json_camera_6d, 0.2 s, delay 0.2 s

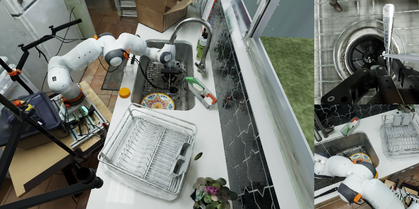R 103 -162 1394, 2 83 55, -99 -7 15, 20. Camera 849, -1 -57 -82
{"arm": {"position": [0.103, -0.162, 1.394], "rotation": [-0.160, 0.548, -0.821, -0.987, -0.068, 0.146], "gripper": 0.020}}

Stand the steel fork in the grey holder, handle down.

{"arm": {"position": [0.102, -0.162, 1.395], "rotation": [-0.159, 0.547, -0.822, -0.987, -0.069, 0.144], "gripper": 0.000}}
